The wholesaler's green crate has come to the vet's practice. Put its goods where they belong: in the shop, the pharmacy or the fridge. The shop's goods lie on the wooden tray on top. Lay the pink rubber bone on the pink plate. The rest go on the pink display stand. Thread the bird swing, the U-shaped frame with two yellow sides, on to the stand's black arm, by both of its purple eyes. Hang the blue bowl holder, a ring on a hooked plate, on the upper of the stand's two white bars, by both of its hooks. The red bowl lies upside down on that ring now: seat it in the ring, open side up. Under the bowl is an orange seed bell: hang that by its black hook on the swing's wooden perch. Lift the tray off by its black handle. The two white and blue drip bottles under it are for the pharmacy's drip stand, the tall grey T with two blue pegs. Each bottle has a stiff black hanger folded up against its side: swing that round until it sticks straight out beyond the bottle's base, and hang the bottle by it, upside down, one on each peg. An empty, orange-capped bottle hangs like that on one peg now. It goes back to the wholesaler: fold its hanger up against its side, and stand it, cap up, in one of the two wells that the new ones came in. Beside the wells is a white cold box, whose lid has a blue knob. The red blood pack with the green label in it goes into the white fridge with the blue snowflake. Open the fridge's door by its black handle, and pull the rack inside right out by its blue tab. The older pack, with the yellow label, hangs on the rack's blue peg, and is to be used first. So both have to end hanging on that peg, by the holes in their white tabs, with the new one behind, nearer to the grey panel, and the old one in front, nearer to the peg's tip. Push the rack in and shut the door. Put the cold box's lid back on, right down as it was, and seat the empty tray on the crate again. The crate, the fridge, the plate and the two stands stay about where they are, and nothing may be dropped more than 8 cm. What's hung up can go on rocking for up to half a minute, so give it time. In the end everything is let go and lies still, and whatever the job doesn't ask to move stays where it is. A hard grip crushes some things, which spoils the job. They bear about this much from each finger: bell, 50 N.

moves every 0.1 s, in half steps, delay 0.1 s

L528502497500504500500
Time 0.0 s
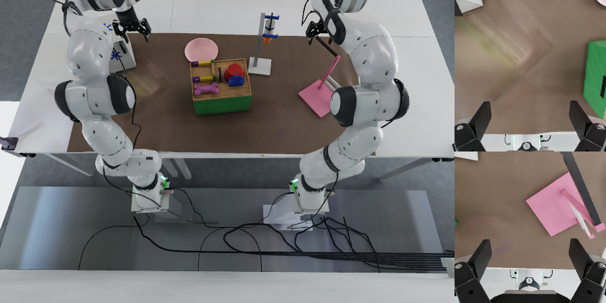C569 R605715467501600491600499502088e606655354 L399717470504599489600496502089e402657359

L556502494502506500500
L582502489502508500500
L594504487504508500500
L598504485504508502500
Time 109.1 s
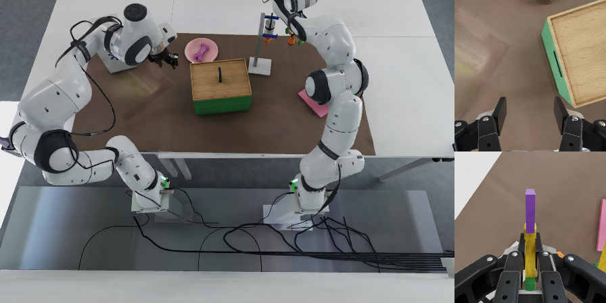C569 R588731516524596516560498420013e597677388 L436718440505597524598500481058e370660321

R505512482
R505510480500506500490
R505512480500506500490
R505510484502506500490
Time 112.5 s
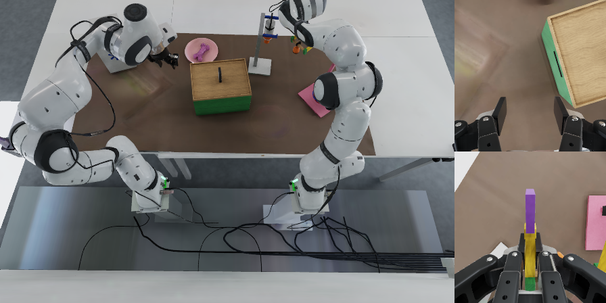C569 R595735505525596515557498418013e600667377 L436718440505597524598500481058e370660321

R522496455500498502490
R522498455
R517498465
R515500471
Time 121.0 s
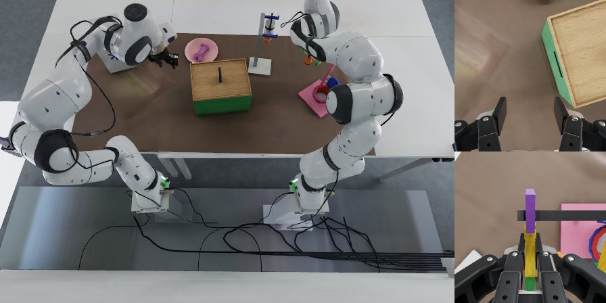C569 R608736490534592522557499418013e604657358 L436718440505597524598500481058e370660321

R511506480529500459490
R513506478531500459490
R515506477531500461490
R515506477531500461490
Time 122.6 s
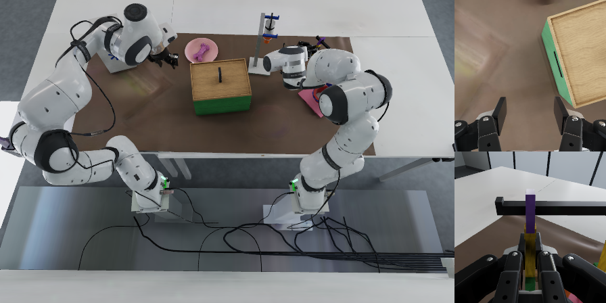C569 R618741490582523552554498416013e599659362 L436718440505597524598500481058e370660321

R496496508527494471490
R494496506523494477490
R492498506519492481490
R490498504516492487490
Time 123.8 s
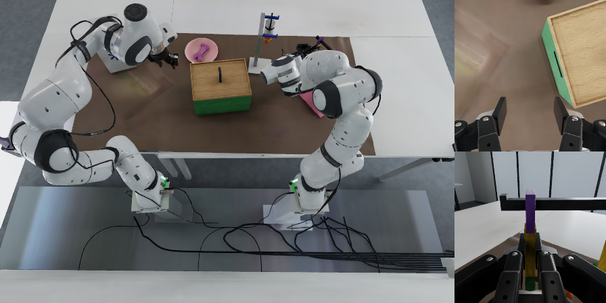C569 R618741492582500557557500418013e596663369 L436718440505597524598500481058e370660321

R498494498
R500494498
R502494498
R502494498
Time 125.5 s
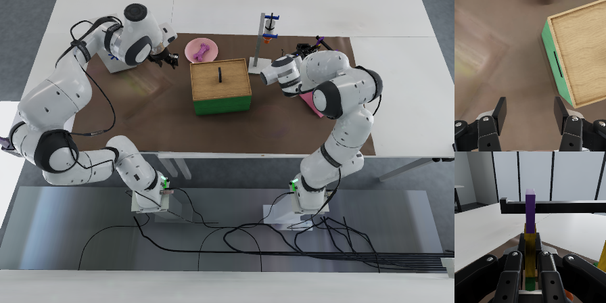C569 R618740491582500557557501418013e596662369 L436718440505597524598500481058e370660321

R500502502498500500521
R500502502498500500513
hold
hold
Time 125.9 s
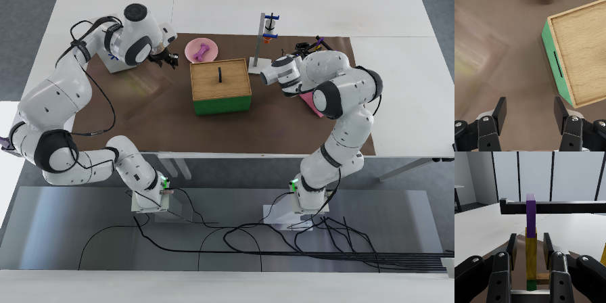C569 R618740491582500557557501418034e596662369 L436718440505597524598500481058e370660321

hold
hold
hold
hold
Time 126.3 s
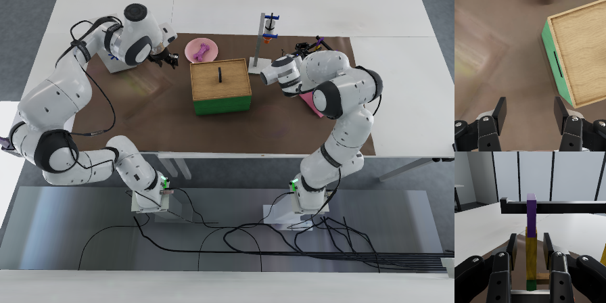C569 R618740491582500557557500418034e596662368 L436718440505597524598500481058e370660321

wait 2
R475500483
R451500468
R438492448494502510500
R435482430489504518500
R449466422479504531500
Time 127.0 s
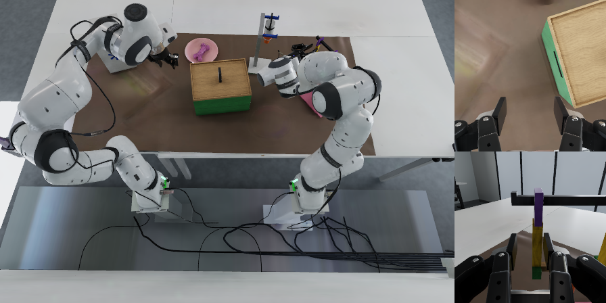C569 R612741489581503558558500419034e595661366 L436718440505597524598500481058e370660321

R465456419473504539500
R477452421472502545500
R481450421470502547500
R481458421470502547500
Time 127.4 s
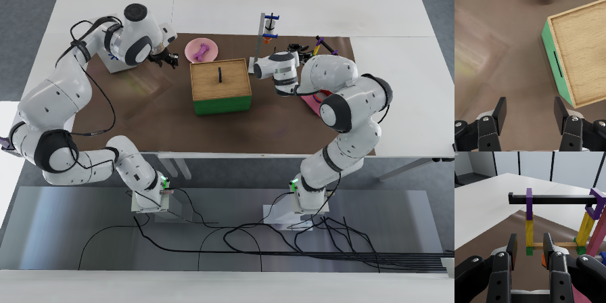C569 R604734479578529555557500418034e598655350 L436718440505597524598500481058e370660321

R483464425470502547500
R479470429470502545500
R476472431470502545500
R462476435468502547510
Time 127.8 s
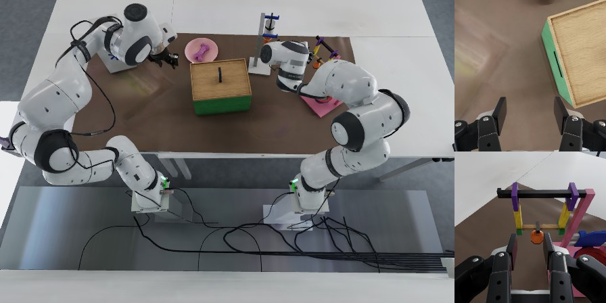C569 R601727470570552549557500418034e602653337 L436718440505597524598500481058e370660321

R446478440468502547510
R428478451470502545509
R414480459470502543500
R407488465471504539500
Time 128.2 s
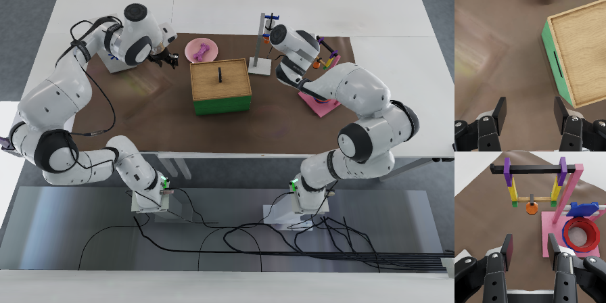C569 R593723462555573540557502418044e606652328 L436718440505597524598500481058e370660321

R403492471471504535500
R399498478471504533500
R397502484471504531500
R394506490471502529500
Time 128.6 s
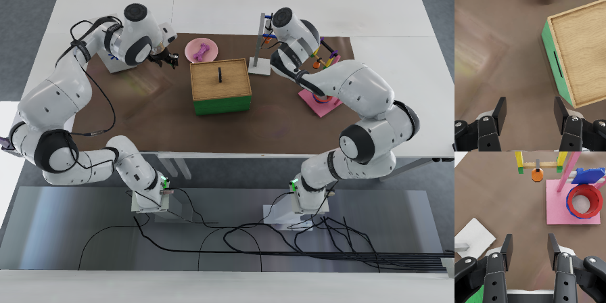C569 R580719457540586531557503418044e606652328 L436718440505597524598500481058e370660321

R392508492471500529500
R392508492471496527500
R390508492471494525500
R390506490473490521500
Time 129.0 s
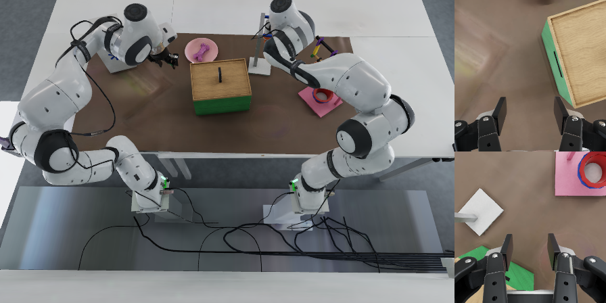C569 R566718455527594523558504419044e604652333 L436718440505597524598500481058e370660321

R388506490473486519500
R386508490473478517500
R386510490475474515500
R386512492476468513500
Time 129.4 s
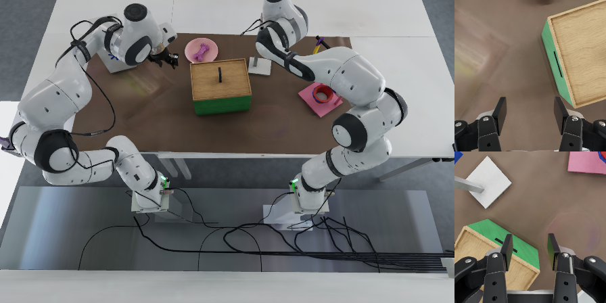C569 R552718454516597517565502424044e601653339 L436718440505597524598500481058e370660321

R384512490476466511500
R384512490478460507500
R382514492480456507500
R382514492480452505500
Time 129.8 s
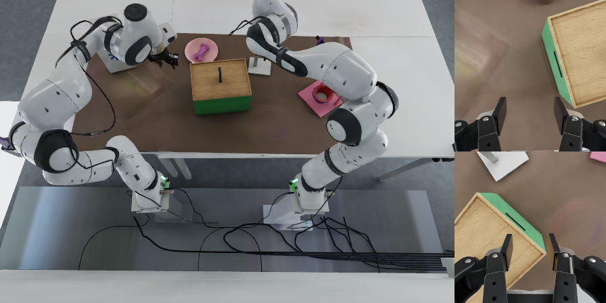C569 R538718454509599514578501438044e598654345 L436718440505597524598500481058e370660321

R382516492480450505500
R384516492480450505500
R384516492480450505500
R384516492480450503500
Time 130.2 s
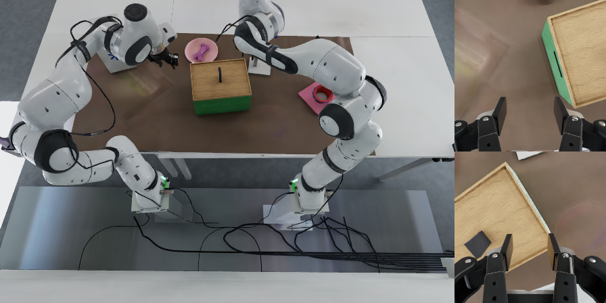C569 R523718454505599512592500461044e593656351 L436718440505597524598500481058e370660321

R382516492480448503500
R382520492480448505500
R382524492480450505500
R412522491482466505500
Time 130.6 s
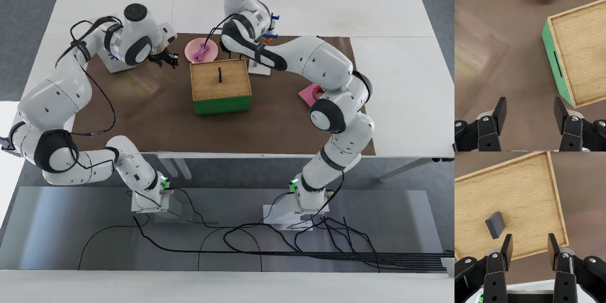C569 R508719454503600509599499487044e587660358 L436718440505597524598500481058e370660321

R422530491484470503500
R430534488484472503500
R433536486484472503500
R447530486486480502500
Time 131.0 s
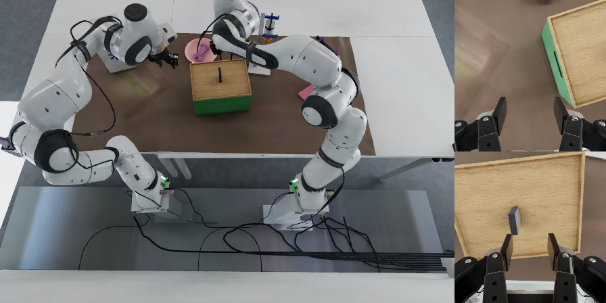C569 R499722454500600507600499504044e582663364 L436718440505597524598500481058e370660321

R464534487486488500500
R476536487488494500500
R480538487488496500500
R482536487490498500500
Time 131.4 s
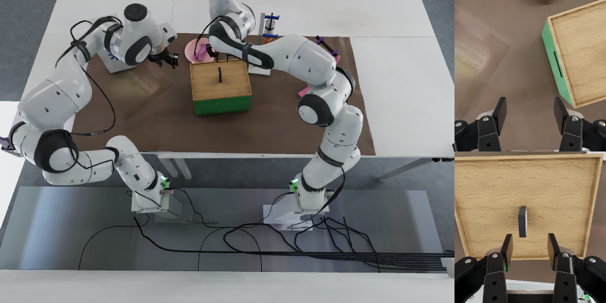C569 R495726454500600505599499510044e580665366 L436718440505597524598500481058e370660321

R482536487490498502500
R482538487490498502500
R481540485492498502500
R483540483492498502500
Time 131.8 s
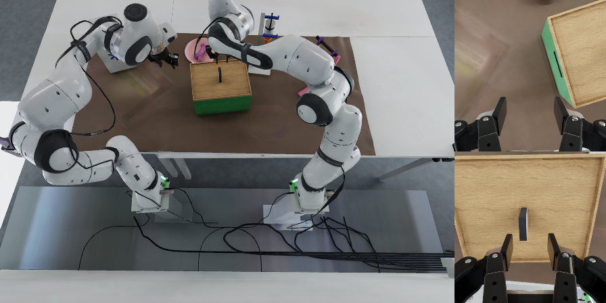C569 R495728455500600505599499511044e579666367 L436718440505597524598500481058e370660321

R485534483492498502500
R487528482490498502500
R487522482490500500500
R487520482490500502500
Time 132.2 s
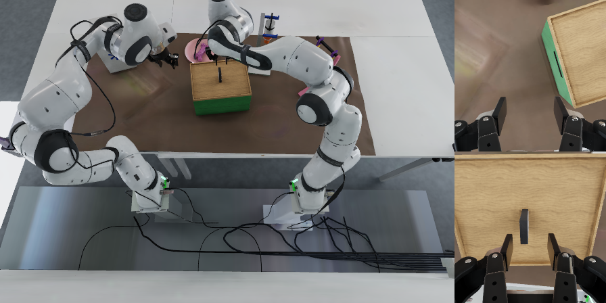C569 R494730455500600505599499511044e579666367 L436718440505597524598500481058e370660321

R487520482490500502500
R487520482490500502500
R487518484492500502500
R492514488494500500500
R498506492
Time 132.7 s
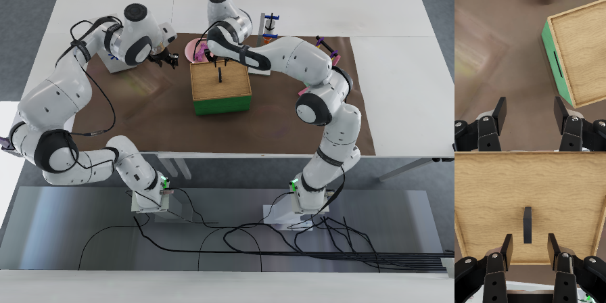C569 R493732453500600502599500512044e579666368 L436718440505597524598500481058e370660321

hold
R502496498
R502494500
R502494500
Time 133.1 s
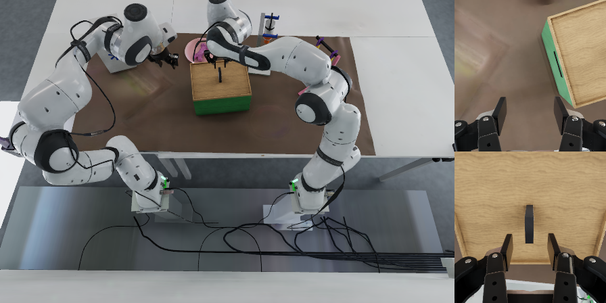C569 R492733452500600501599500512044e579667368 L436718440505597524598500481058e370660321

R500494500
R500494500
R500496500
hold
hold
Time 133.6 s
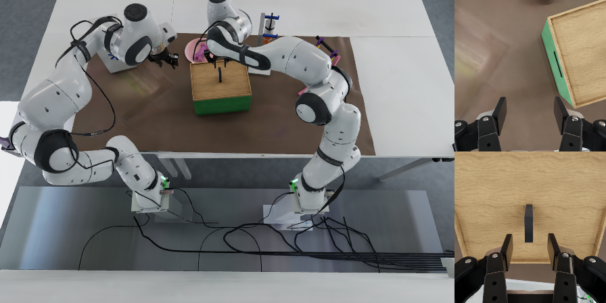C569 R493733452500600501599500512044e579667368 L436718440505597524598500481058e370660321

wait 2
R500520500
R500540500
R500558500
R498574502
R498570504
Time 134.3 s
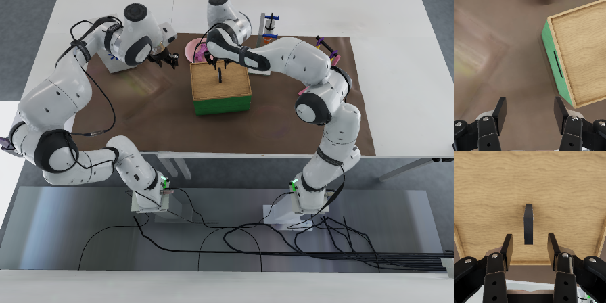C569 R493736452500600500599500512044e579667368 L436718440505597524598500481058e370660321

R500562506
R502542508
R502524508
R502514508
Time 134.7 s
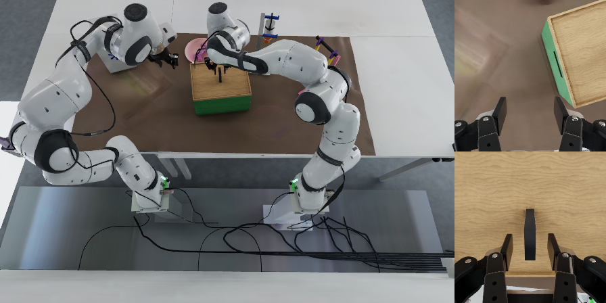C569 R492744452500600500599500511044e578667369 L436718440505597524598500481058e370660321

R502510508
R502510506
R502510506
R502510506502500500460
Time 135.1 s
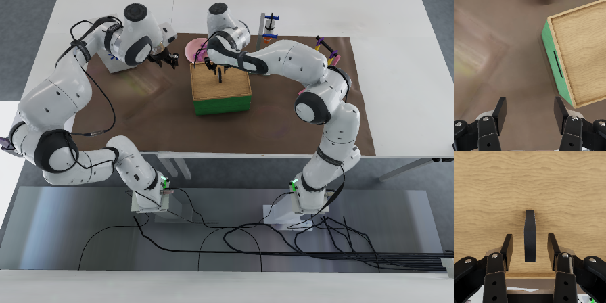C569 R492744452500600500599500511044e578667369 L436718440505597524598500481058e370660321

R504506504502500500460
R504502502502500500460
R504500502502500500472
R504498500500500500487
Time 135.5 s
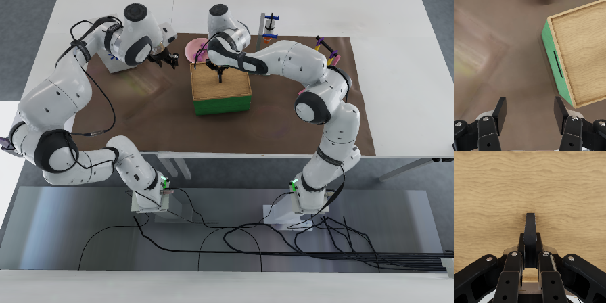C569 R492745453499600500599501511013e579667369 L436718440505597524598500481058e370660321

R504498500500500500487
R504498500500500500487
hold
hold
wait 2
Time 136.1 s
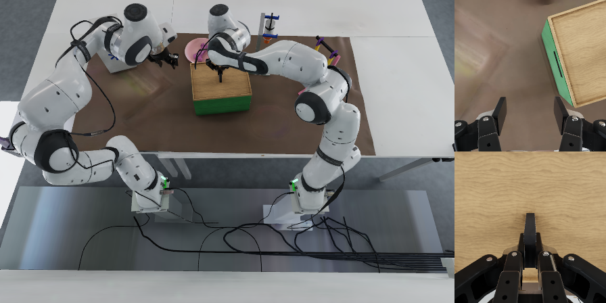C569 R492745453499600501599501511014e579667369 L436718440505597524598500481058e370660321

R500462498
R500424498
R500426496
R496440498
R492466498
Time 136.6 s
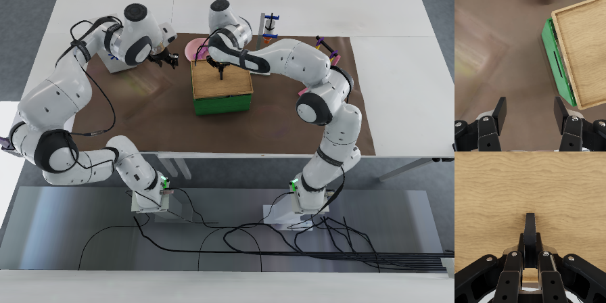C569 R494739453499600502599500510014e579666368 L436718440505597524598500481058e370660321

R490486498
R490494498
R488494498
R488494500
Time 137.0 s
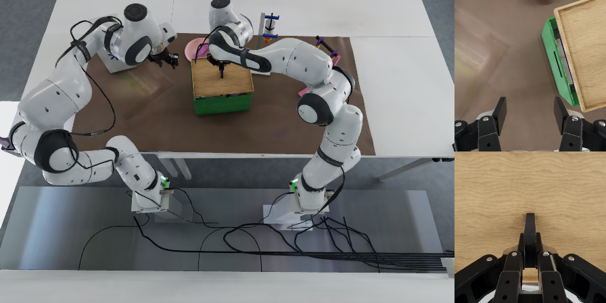C569 R494737452500600502599500510014e580666367 L436718440505597524598500481058e370660321

R486494502
R486498502
R490502502
R494504500
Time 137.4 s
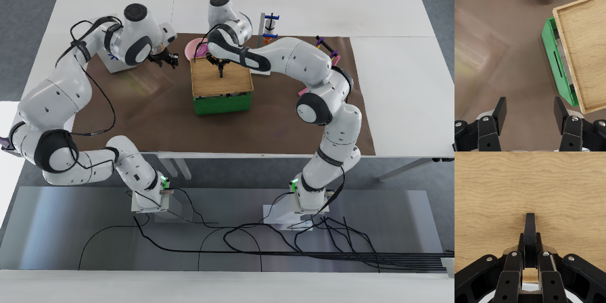C569 R493736452500600501599500511014e579666368 L436718440505597524598500481058e370660321

hold
hold
R502496498
R502496498
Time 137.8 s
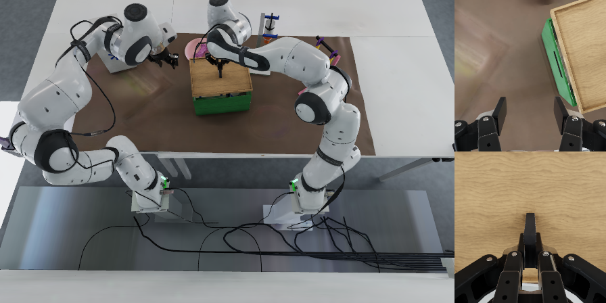C569 R492736453499600500599501511013e579667369 L436718440505597524598500481058e370660321

R502498498
R502498498
R504498498
R504498498
R504498498
R504498498
R504498498
R504498498
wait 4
R502504498
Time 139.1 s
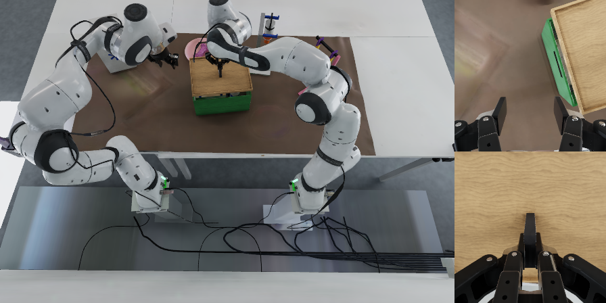C569 R492736453499600500599501511014e579667368 L436718440505597524598500481058e370660321

R502504498
R525504483500494498490
R549502466500490498490
R568500454500486500490
R580498445502484502490
R584498443504484502490
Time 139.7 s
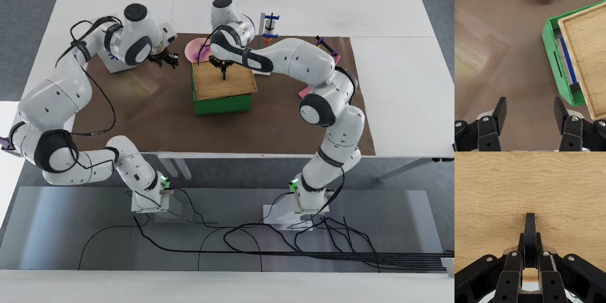C569 R498736449500600499599500517014e582664364 L436718440505597524598500481058e370660321

R586500441504484502490
R584502441504484502490
R582502443504482502490
R582502447504482502490
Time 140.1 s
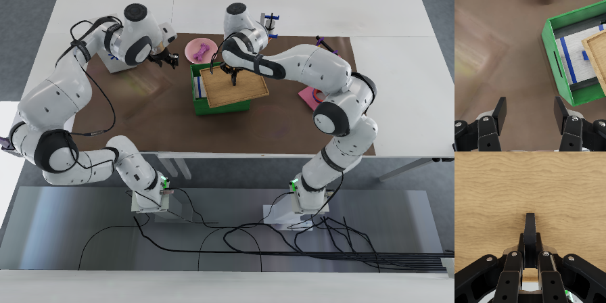C569 R510736440501600498597500526014e590657353 L436718440505597524598500481058e370660321

R582500451504482504490
R585498457504482504490
R587496461504482504490
R589496463504480504490
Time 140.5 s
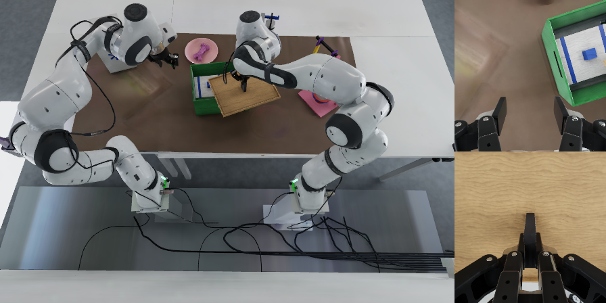C569 R524737431502600498593499536014e598653340 L436718440505597524598500481058e370660321

R587496465504480504490
R587494467506478506490
R587494469506478506490
R587492471504476506490
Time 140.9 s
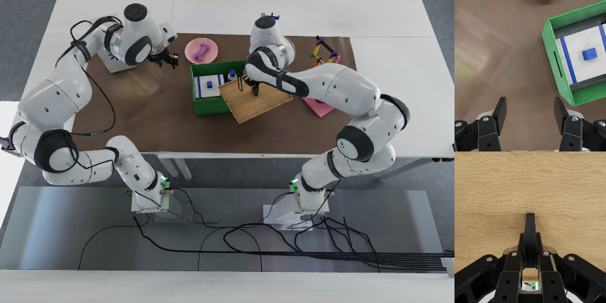C569 R537737425502600498588499547014e604652329 L436718440505597524598500481058e370660321

R587492471504476506490
R587490473504476506490
R587490475504476504490
R589490475504476504490
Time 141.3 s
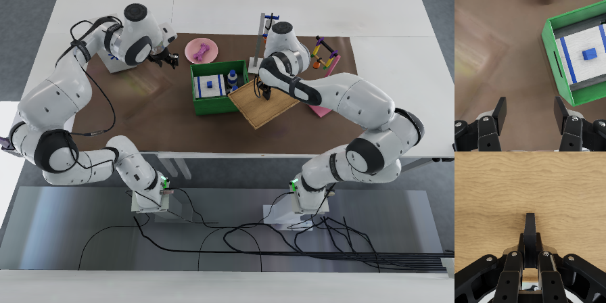C569 R549737420501600498582500557014e610653320 L436718440505597524598500481058e370660321

R591488475504474502490
R591498475504476502490
R593506477504476500490
R578530485506480498490
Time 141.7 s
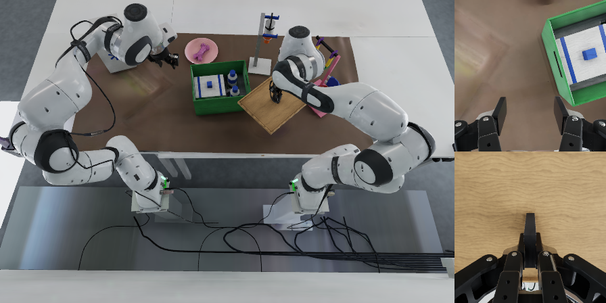C569 R560738416499600498575502567014e615655311 L436718440505597524598500481058e370660321

R564552492506484498490
R540570503508490498490
R526582511508494496490
R519584515508496496490
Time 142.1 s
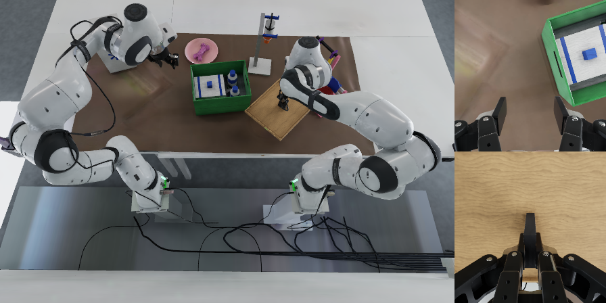C569 R568746412498600497570503571014e618657307 L436718440505597524598500481058e370660321

R515584519506498496490
R513584522506498496490
R511586526504498496490
R509582528504496496490
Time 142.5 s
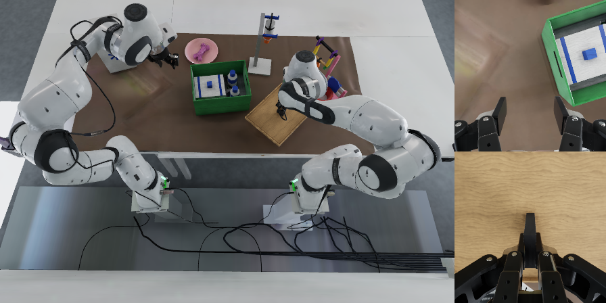C569 R569760411498600498570503572014e618656308 L436718440505597524598500481058e370660321

R507574528504496496490
R507560528504496496490
R507538528504496496490
R507528528504496496490
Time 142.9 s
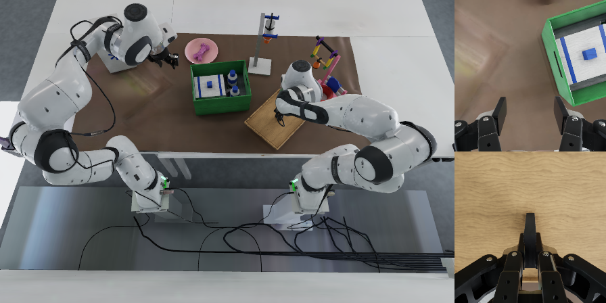C569 R569772411498600498570503572014e615655313 L436718440505597524598500481058e370660321

R507522528504496496490
R507522526506498496490
R507522526504498496490
R507520526504498496490
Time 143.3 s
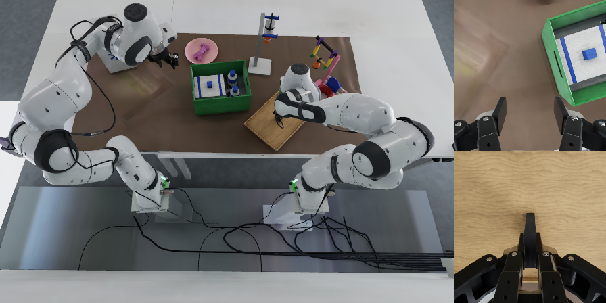C569 R569776411498600498570502572014e614654316 L436718440505597524598500481058e370660321

R507518526504496496490
R505518526504496496490
R505518526506496496490
R505512526506496496490
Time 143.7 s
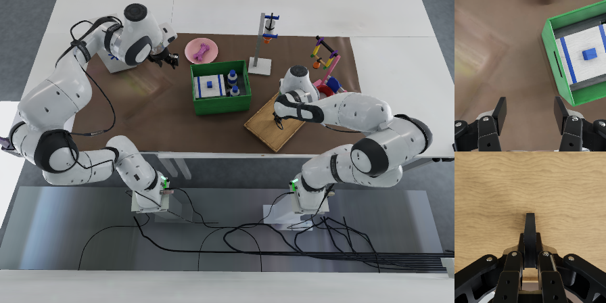C569 R569779411499600498570503571014e613653318 L436718440505597524598500481058e370660321

R505506526504496496490
R507504524504496496490
R507504524504496496490
R507504524504496496490
R507504524504496496490
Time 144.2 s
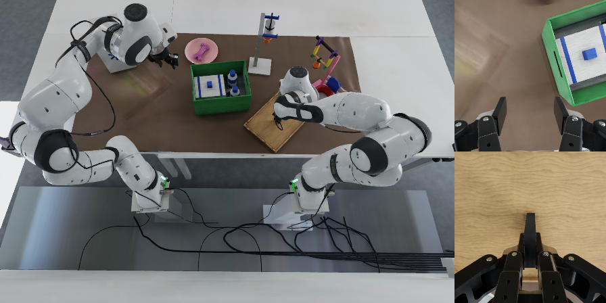C569 R569780411499600499570502572014e613653319 L436718440505597524598500481058e370660321

R505502522
R503500518
R502500514
R500500510
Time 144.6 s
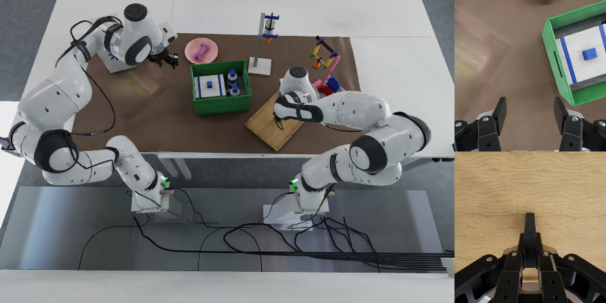C569 R570780413500600500569500573014e612653320 L436718440505597524598500481058e370660321

R498500504
hold
hold
hold
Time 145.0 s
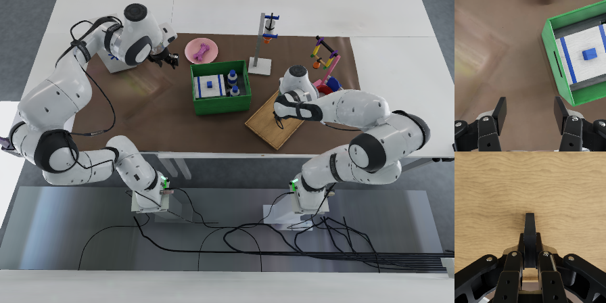C569 R570780414500600500568500573014e612653321 L436718440505597524598500481058e370660322

hold
R498500498500502500531 L516504501500516502495
R498500498500502500531 L530508501500532504495
R498470498500502500531 L538512503500542506495
R498440498500502500521 L540512505500542506500
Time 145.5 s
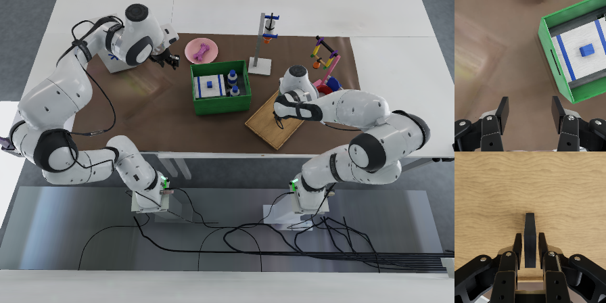C569 R570780414500600500568500573028e612653321 L438719439505597523596501473053e369660322

R498414496500502500510 L538512509502538504500
R500394496500500502500 L538510511502536504500
R502384494502496504500 L538510513502538502500
R502384492502494506500 L539510515502536502500
